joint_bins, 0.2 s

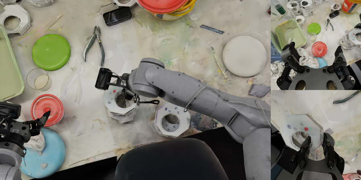R joints -31 -73 22 -87 -39 -5 79, 407 33 118, 11 29 -95, 92 -38 -1, 40. L joints 108 -80 -123 -134 51 -31 -60, 362 342 250, 81 -22 -54, -28 -96 -3, 121. Camera 190 33 1286, 17 -3 -99, -15 -99 0

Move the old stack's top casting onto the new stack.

136 163 121 86 148 138 129 0 128 128 128 128 128 128 128 255
